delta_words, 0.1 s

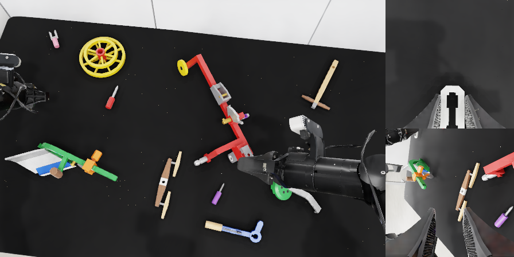R 103 636 176, -80 53 27, 58 81 12, 24. L -388 767 389, 2 86 51, 100 0 -4, 21. Camera 800, 0 93 36, 100 0 0

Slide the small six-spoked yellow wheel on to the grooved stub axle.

R right 0 close 1 L right 2 down 3 near 4 tipnear 1 close 21
